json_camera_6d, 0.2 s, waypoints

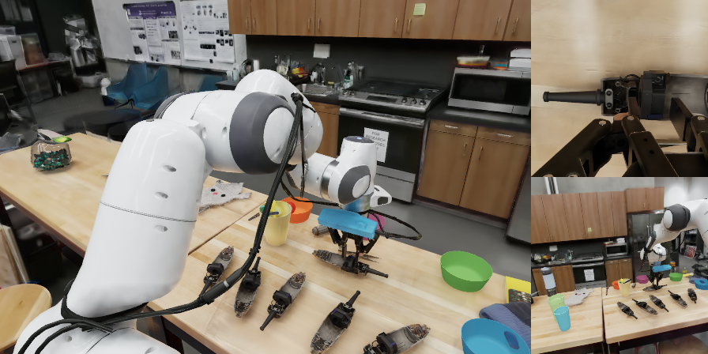R 235 217 976, 4 90 43, -84 -20 50, 34. Camera 676, -4 -90 -43
{"arm": {"position": [0.235, 0.217, 0.976], "rotation": [-0.536, 0.387, -0.750, -0.843, -0.200, 0.499], "gripper": 0.034}}

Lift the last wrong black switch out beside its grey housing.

{"arm": {"position": [0.230, 0.192, 0.963], "rotation": [-0.544, 0.381, -0.748, -0.838, -0.199, 0.509], "gripper": 0.034}}
